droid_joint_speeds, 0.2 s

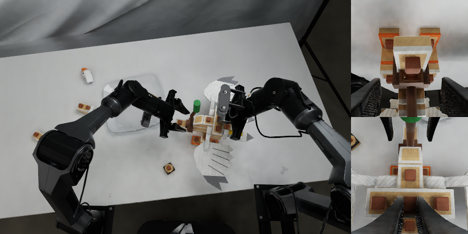R joints 11 79 -53 30 59 -75, 248 -150 175, 14 48 -87, 96 -29 0, 13. L joints -23 116 -76 -54 57 -71, 283 -34 106, -18 -67 -72, 96 -29 2, 59. Camera -20 -13 840, 40 1 -92, -11 -99 -6

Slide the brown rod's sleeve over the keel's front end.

[-0.02, 0.00, 0.00, 0.00, 0.01, -0.02, 1.00, 0.00, -0.55, 0.33, 0.31, 0.17, 0.23, 0.44]
